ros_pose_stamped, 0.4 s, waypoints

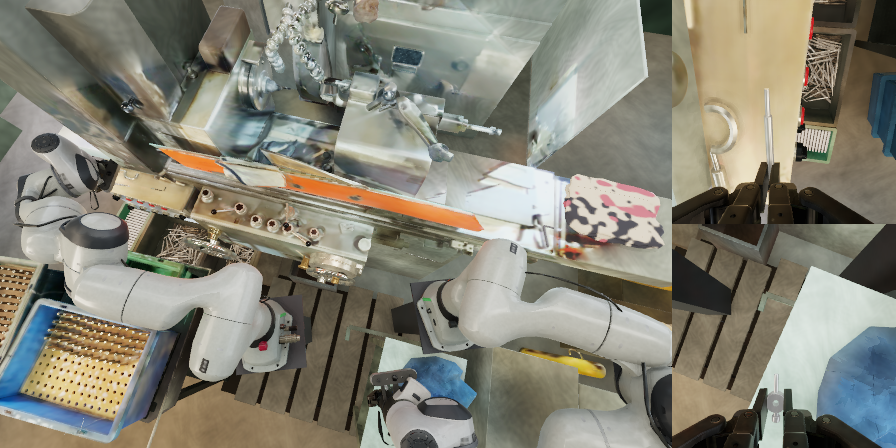R -238 -66 30, 12 1 -99, 3 -100 -1, 16. L 582 898 34, 16 22 -96, -95 29 -9, 5. Camera -44 52 1059, 33 -2 -94, -10 -99 -2
right_pose: {position: {x: -0.2384, y: -0.0659, z: 0.0297}, orientation: {x: -0.998, y: -0.015, z: -0.062, w: 0.006}}
right_gripper: {position: 0.0165}
left_pose: {position: {x: 0.5821, y: 0.8979, z: 0.0336}, orientation: {x: -0.596, y: 0.791, z: 0.041, w: 0.129}}
left_gripper: {position: 0.0055}

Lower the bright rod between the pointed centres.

right_pose: {position: {x: -0.1748, y: 0.0060, z: 0.1471}, orientation: {x: -0.996, y: 0.044, z: -0.035, w: 0.071}}
right_gripper: {position: 0.0000}
left_pose: {position: {x: 0.4540, y: 0.9445, z: 0.0977}, orientation: {x: -0.635, y: 0.760, z: 0.006, w: 0.140}}
left_gripper: {position: 0.0003}
